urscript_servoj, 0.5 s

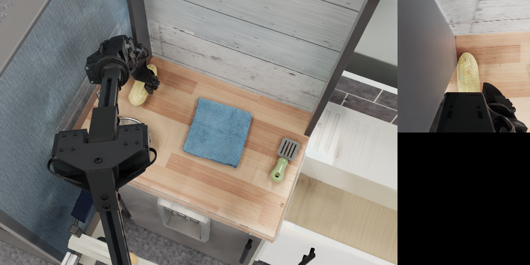R joints 29 27 5 -8 44 37, 361 180 38, 23 -1 -97, -5 -100 -1, 56. Camera -17 -105 850, 37 16 -92, 39 -92 0
servoj([0.5130, 0.4770, 0.0943, -0.1465, 0.7689, 0.6413])
rq_move(0)

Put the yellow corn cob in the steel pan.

servoj([0.5087, 0.5079, 0.1061, -0.1454, 0.7474, 0.6377])
rq_move(255)
